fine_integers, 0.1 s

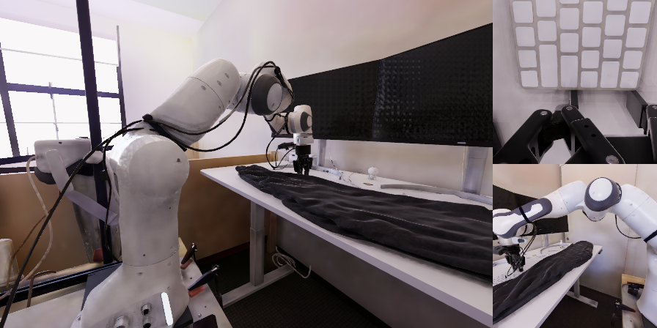R 722 222 11, 3 -4 -100, 99 16 3, 53. Camera -40 -444 242, 53 83 -17, 84 -54 0
72212,22240,1070,20027,23517,-133,5286

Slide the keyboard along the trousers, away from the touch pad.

71655,24688,672,20190,23371,-288,5277
